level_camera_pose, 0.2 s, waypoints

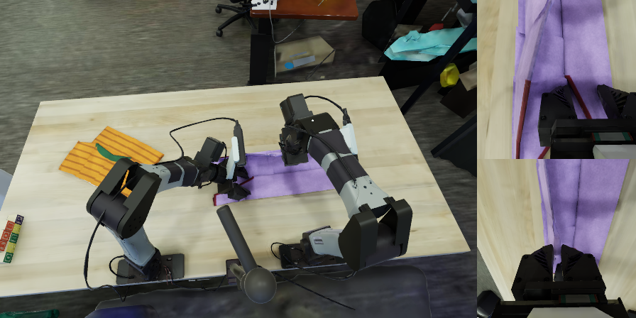R 135 718 416, -5 95 32, 11 33 -94, 11. L 21 832 364, 72 69 7, 9 1 -100, 46. Camera 851, -1 87 48, 100 1 0
R534679354495595532511533406011 L505708341572569507509501400046

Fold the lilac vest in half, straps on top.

R535680352495582557507558419000 L504710340570572505509499400046
